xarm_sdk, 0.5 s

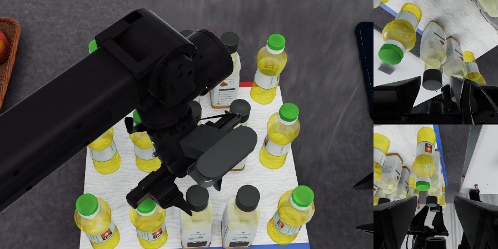R 185 -213 249, 9 65 -76, -99 12 -1, 50. L 215 -16 205, -32 -29 -90, 68 -73 0, 49. Camera -2 2 760, 51 0 -86, 1 -100 0
right.set_servo_cartesian([185.3, -212.8, 248.9, -178.9, 40.9, -96.0])
right.set_gripper_position(486)
left.set_servo_cartesian([214.8, -16.3, 205.4, 179.9, 25.6, 42.8])
left.set_gripper_position(479)

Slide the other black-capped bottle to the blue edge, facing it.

right.set_servo_cartesian([185.1, -212.6, 249.1, -178.9, 40.9, -96.0])
right.set_gripper_position(485)
left.set_servo_cartesian([207.3, 34.1, 233.3, 180.3, 24.6, 63.2])
left.set_gripper_position(484)
